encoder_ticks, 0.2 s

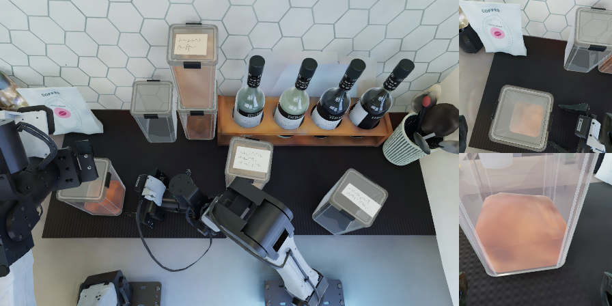R joints 52 127 49 60 -26 -8, 250 213 43, 18 95 -27, 98 -19 0, 98. L joints 10 60 90 -76 0 0, 236 273 356, 69 12 -72, 18 -98 0, 98. Camera 5 -6 881, 41 -4 -91, -1 -100 4
2641,3490,2603,2736,1752,1962,98,2164,2732,3076,1184,2049,2049,98

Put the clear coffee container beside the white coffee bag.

2652,3497,2604,2746,1774,1970,98,2164,2732,3076,1182,2048,2050,98
